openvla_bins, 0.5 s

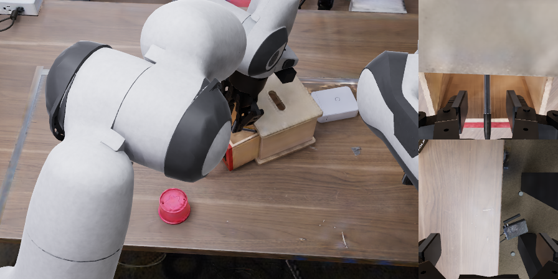R 316 28 938, 2 59 81, -3 81 -59, 85. L 50 -45 1240, -23 66 71, 46 72 -52, 36. Camera 1086, 0 -59 -81

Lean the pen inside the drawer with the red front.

128 128 128 128 128 128 255 116 97 74 136 139 118 107
